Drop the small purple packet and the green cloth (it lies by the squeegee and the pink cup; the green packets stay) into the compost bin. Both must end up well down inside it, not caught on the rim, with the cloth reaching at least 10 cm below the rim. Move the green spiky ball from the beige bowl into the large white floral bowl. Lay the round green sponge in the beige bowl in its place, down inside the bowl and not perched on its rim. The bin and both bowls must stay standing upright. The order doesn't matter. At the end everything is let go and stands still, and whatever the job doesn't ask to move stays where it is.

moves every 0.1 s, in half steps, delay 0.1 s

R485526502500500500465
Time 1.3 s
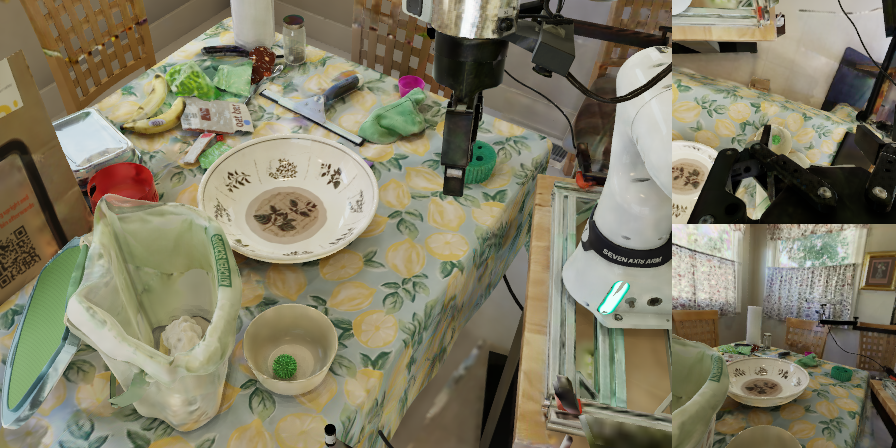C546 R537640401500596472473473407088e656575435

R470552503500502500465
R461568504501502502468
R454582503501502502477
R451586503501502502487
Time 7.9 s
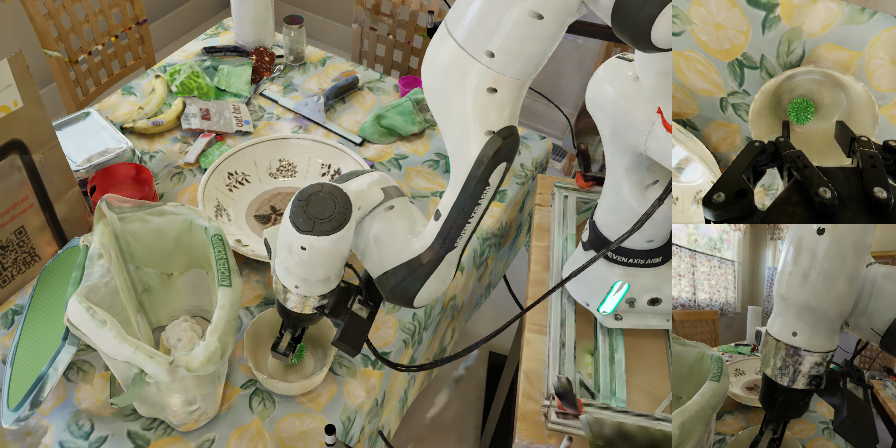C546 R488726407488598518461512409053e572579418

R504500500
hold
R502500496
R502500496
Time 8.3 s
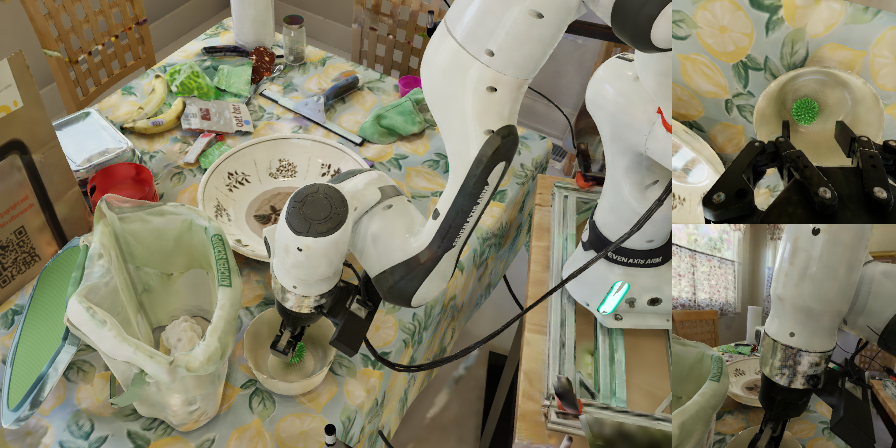C546 R488726408490597520459514410053e572579418

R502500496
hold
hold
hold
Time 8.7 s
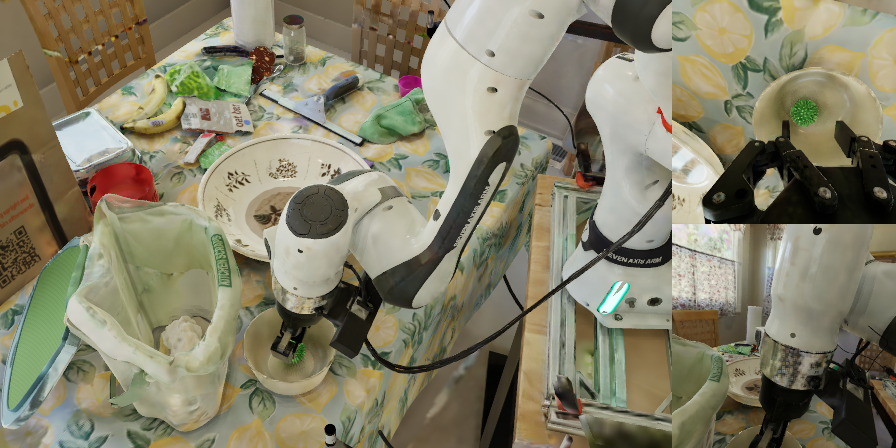C546 R488726408490598520460514410053e572579417

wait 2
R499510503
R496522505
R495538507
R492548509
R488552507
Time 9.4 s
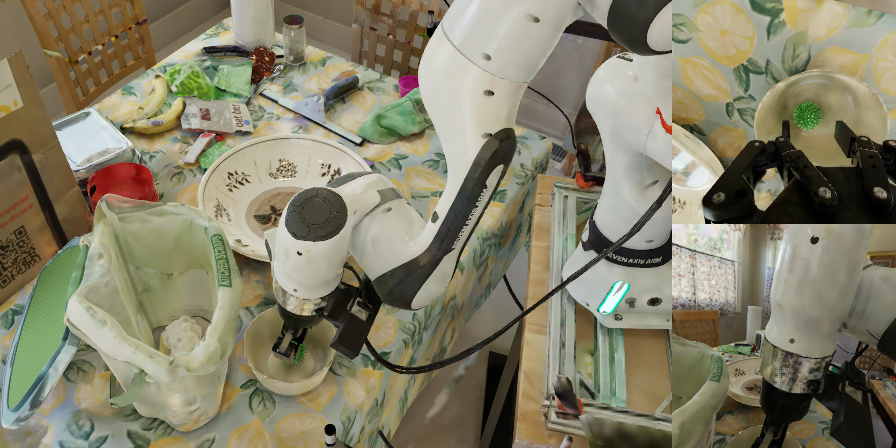C546 R489728409491597520459515410053e571580417

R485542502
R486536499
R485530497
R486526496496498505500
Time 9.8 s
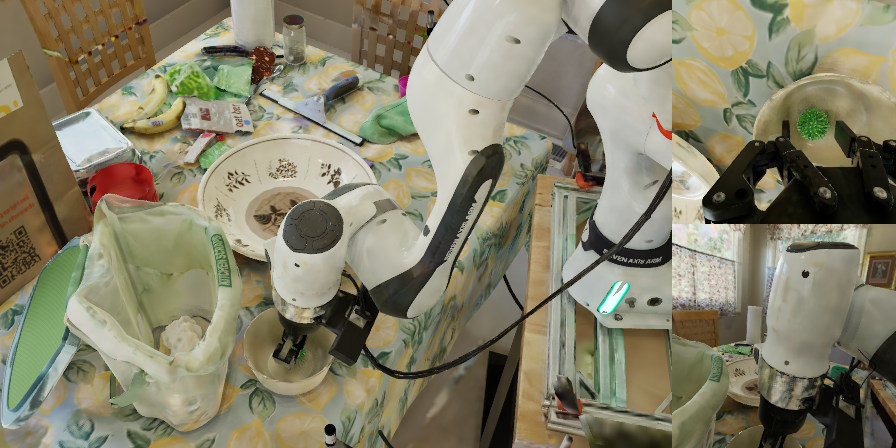C546 R489734410492597521460516410053e568583415

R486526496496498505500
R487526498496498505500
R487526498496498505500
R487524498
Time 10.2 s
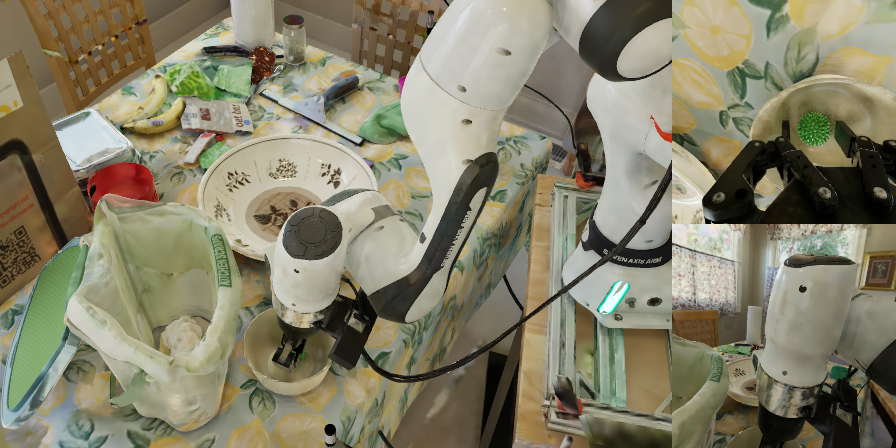C546 R489737411492597521460516410053e566585414

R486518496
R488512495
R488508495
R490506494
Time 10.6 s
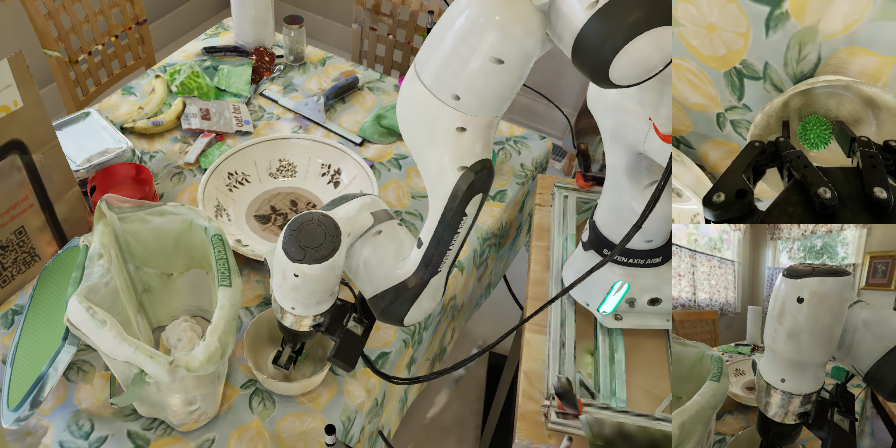C546 R488739411492597521460516410053e564586414

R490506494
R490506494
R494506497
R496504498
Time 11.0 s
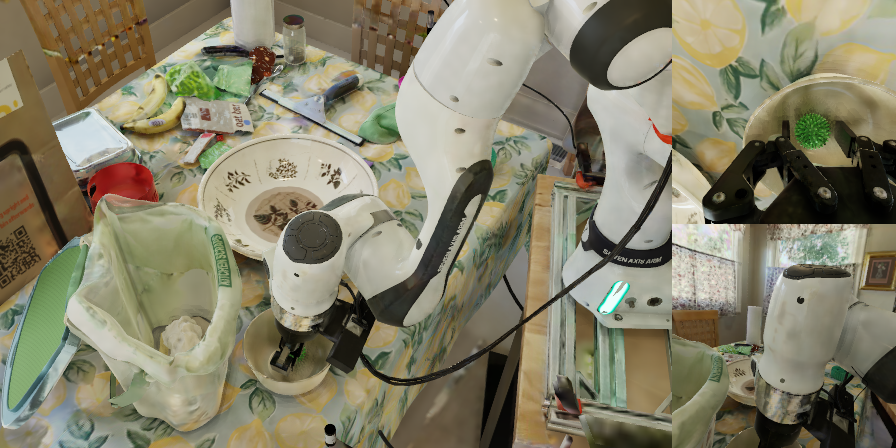C546 R487739410490597520460515410053e564586414

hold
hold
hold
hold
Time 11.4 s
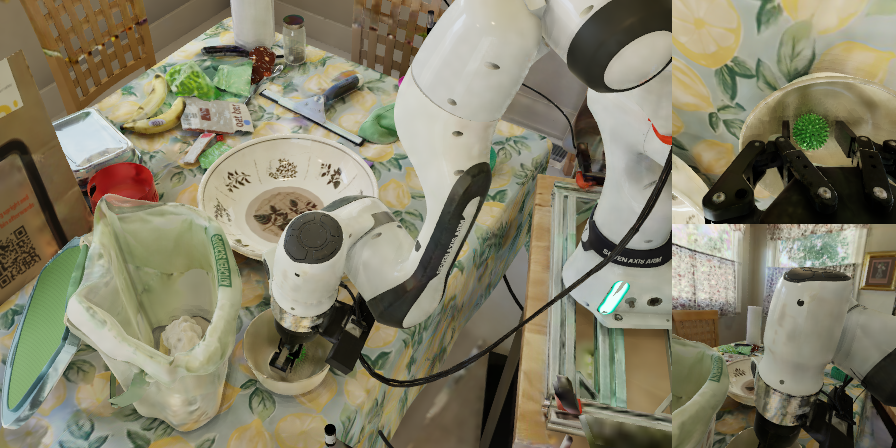C546 R487740410489598519459514410053e564587414

hold
R501498502500500500460
R501498502500500500460
R501498502500500500460
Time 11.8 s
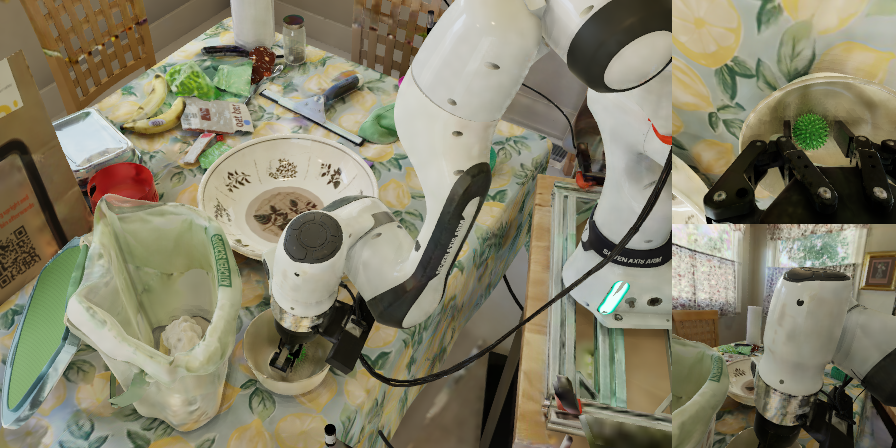C546 R487740410489598519460514409045e564587414

R501498502500500500460
R501498502500500500469
R501498502500500500469
R501498502500500500469
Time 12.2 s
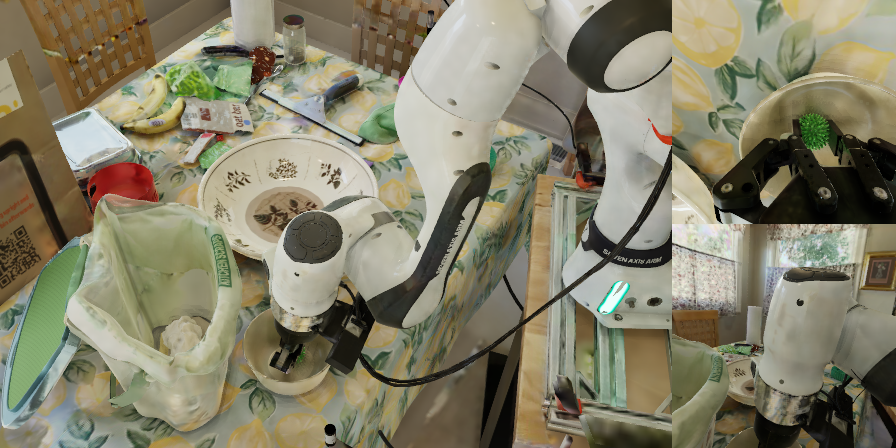C546 R487740410489598519460514409032e564587414

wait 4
R503480498
R504460495
R508428502499500498490
R516402507498500497490
R523382537496500493490
R531370563495502491490
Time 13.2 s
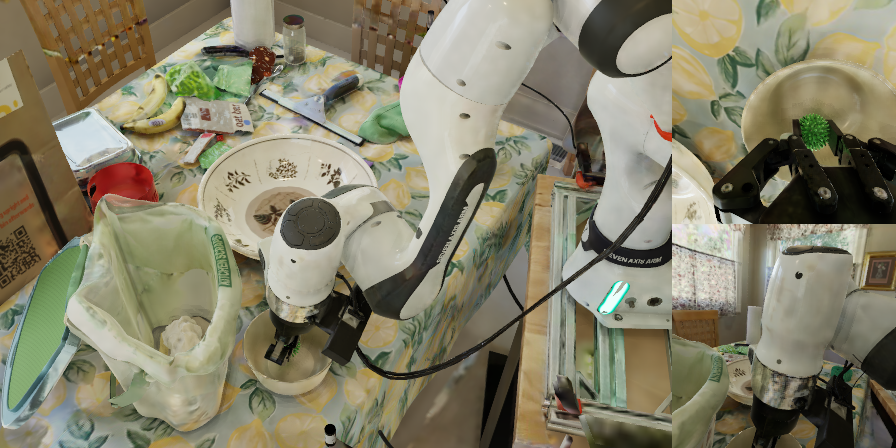C546 R485732410488598518460512409032e567583417

R532386585495502491490
R534408593493502492490
R534430589493500492490
R530452589495500491490
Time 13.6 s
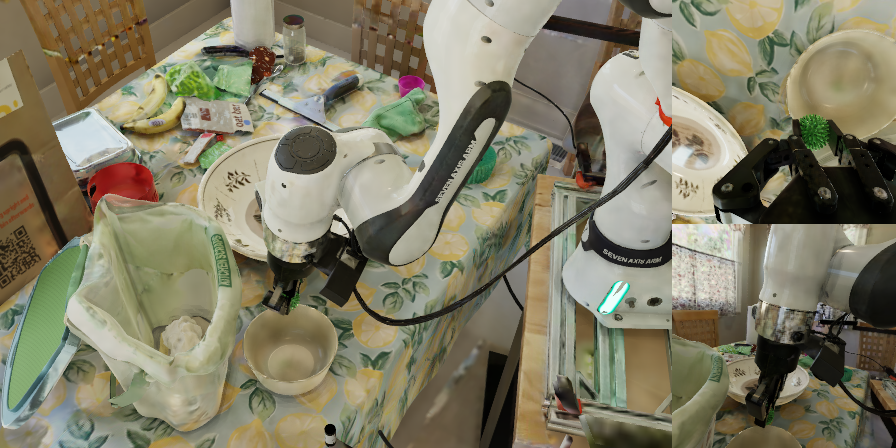C546 R485717421490598515460510409032e576574426

R525464589495500491490
R523472588496500493490
R520480592496500493490
R518484593495500491490
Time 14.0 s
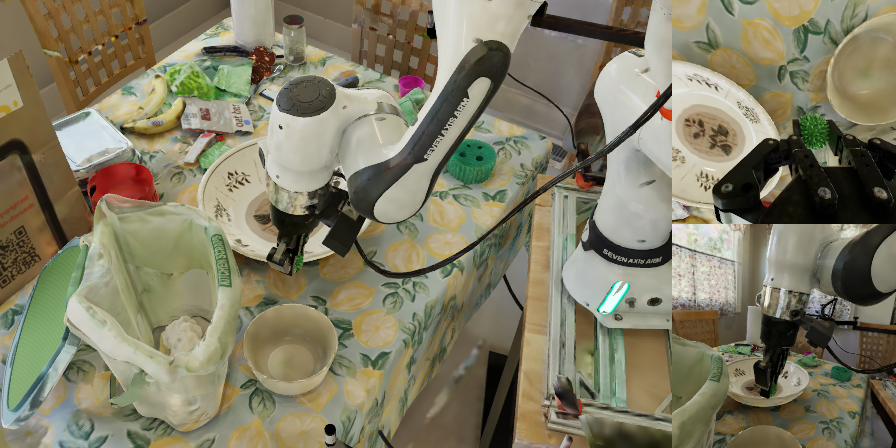C546 R486712435491599512461508408032e580572433

R516488592495500491490
R511494593495500491490
R508500592493500492490
R505504589493500492490
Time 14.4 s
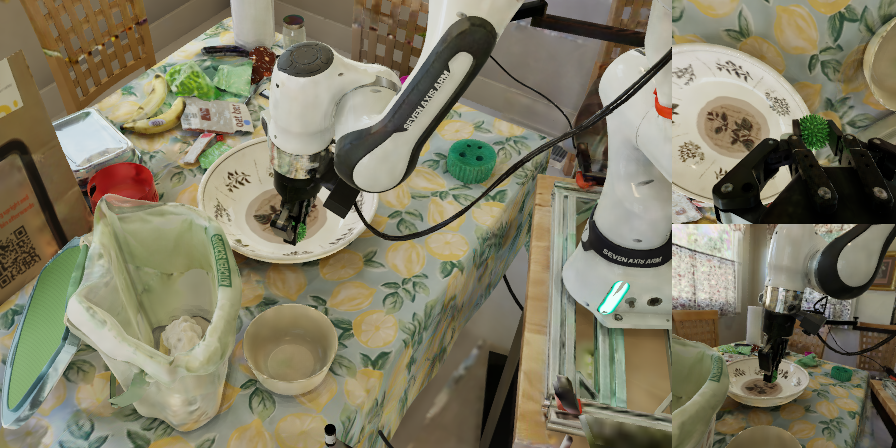C546 R487711450493599509461506408032e581571437

R498512591495500491490
R494520591495500491490
R489528589497500490490
R486542589497500490490
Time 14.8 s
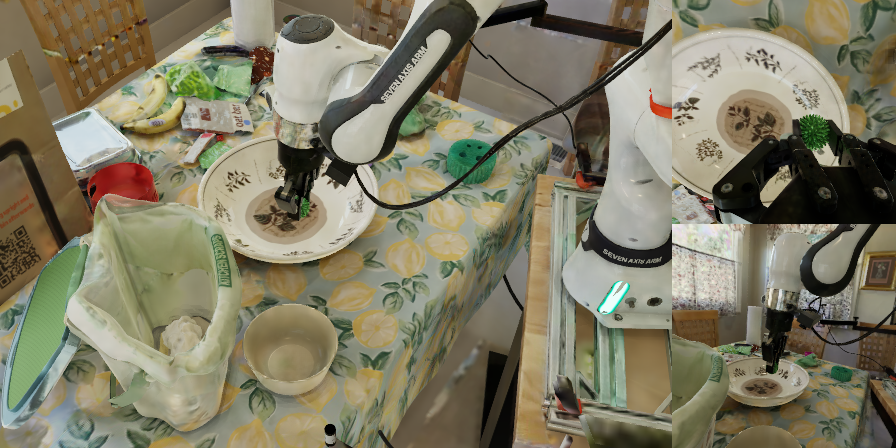C546 R488712464494600505461503408032e579572440

R484550585497500490490
R482556582495500491490
R480566574495500491490
R479574565495500491490
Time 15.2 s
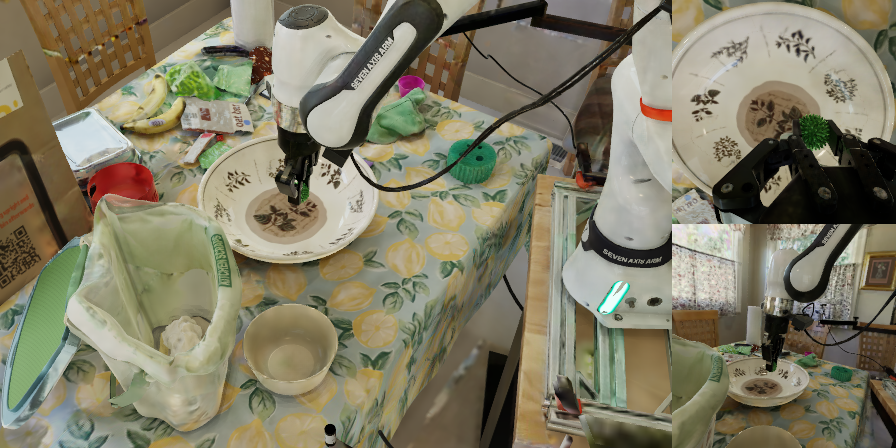C546 R487717477496600504461502408032e573576443

R479574556495500491490
R479564540496500493490
R480560525497500495490
R480554514
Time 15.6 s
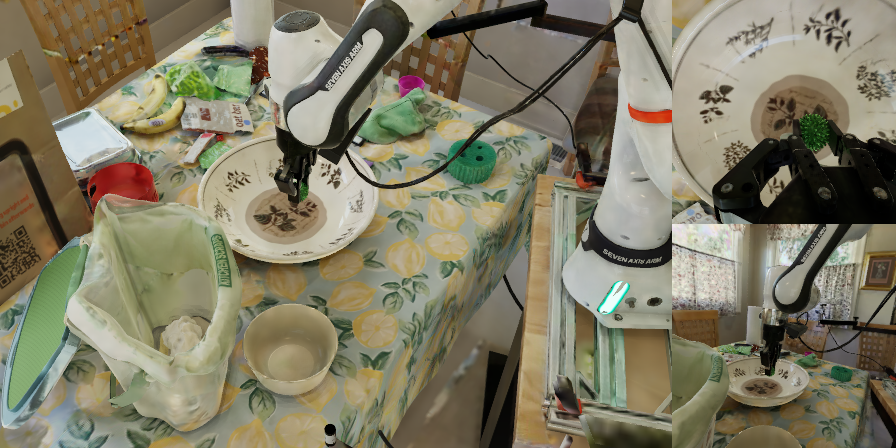C546 R486726486498600502460501408032e565581447

R482548505
R482544505
R483538507
R485534506
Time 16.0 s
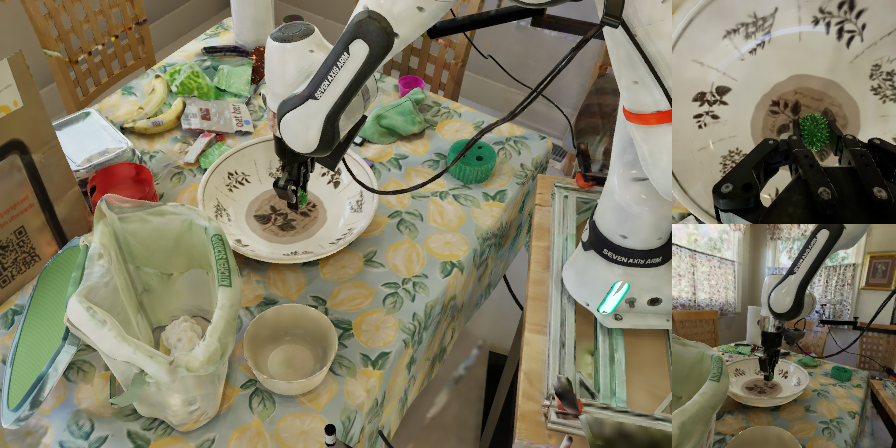C546 R486731487500600501461501408032e561585448

R485532506499500498490
R485532506
R485532506
R487528505
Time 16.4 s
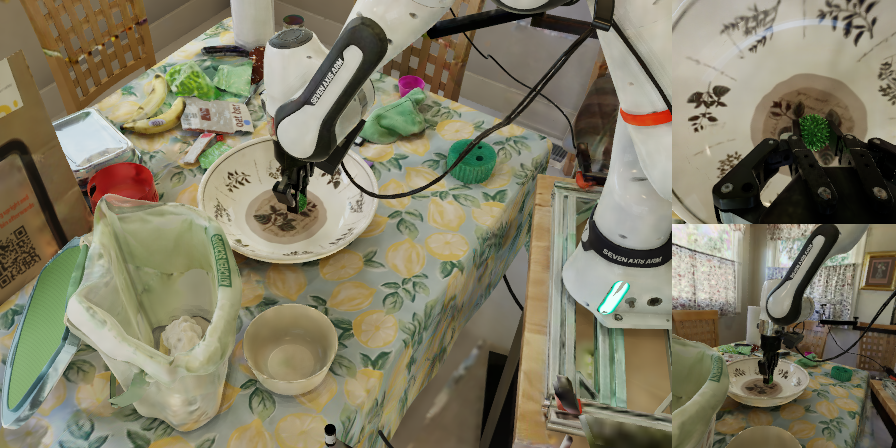C546 R486734488500600500461500408032e558587449

R488522502
R487516501
R487512501
R488510500
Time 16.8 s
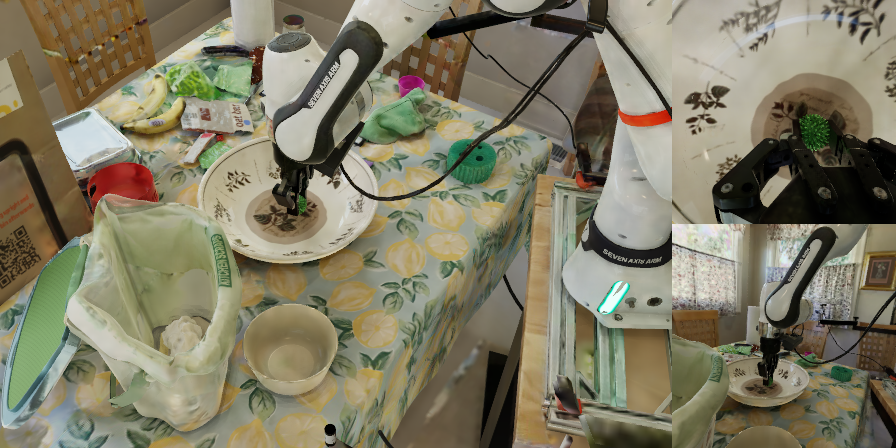C546 R485736489501600500461500408032e557588450

R490510499
R493508499
R496506500
hold
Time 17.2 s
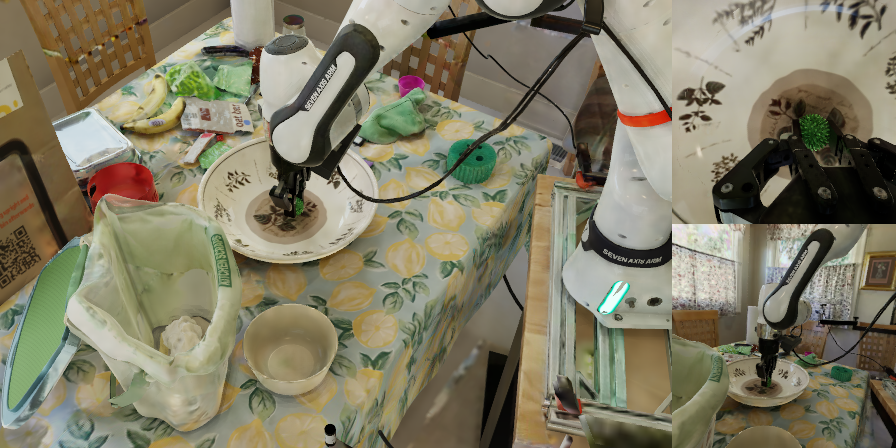C546 R484737488501600500461500408032e556589450

hold
hold
hold
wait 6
R502496499498500501530
